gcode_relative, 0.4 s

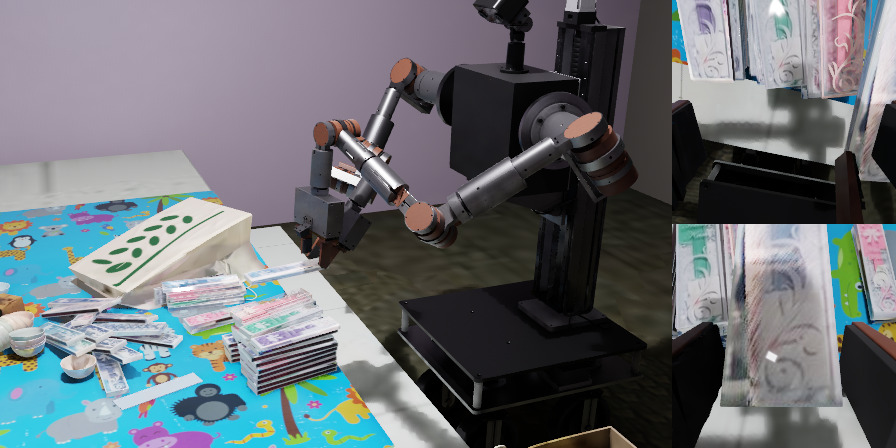R 461 -20 203, 63 9 -77, 16 -99 1, 49. L 499 65 254, 9 2 -100, 23 -97 0, 72. Camera 1034 1674 946, -32 -88 -34, -94 34 0

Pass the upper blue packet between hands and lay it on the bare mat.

T1 G91 G1 X-33.6 Y55.4 Z-0.6 A0.1 B0.3 C3.2 S39.0
T2 G91 G1 X2.0 Y2.0 Z-0.9
